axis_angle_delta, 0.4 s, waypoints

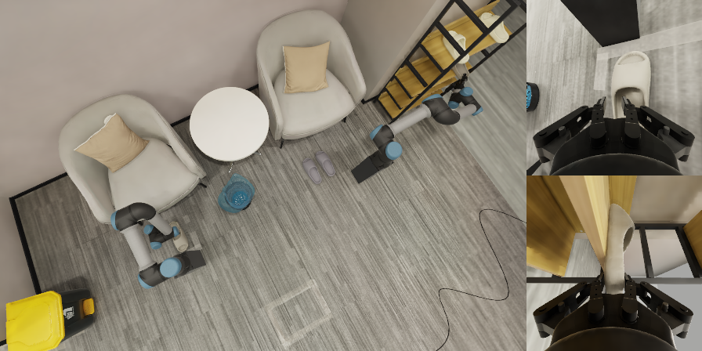R 285 -1820 -91, 60 -80 0, 1 0 100, 36. L 271 882 -486, -31 -39 -87, -4 92 -40, 32. Camera -149 265 1869, 22 -11 -97, -46 -89 0

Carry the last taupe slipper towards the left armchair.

right position: 0.0 0.0 -0.1; rotation: 1.00 0.00 -0.01 0.1; gripper: 0.0
left position: 0.0 0.0 0.0; gripper: 3.2
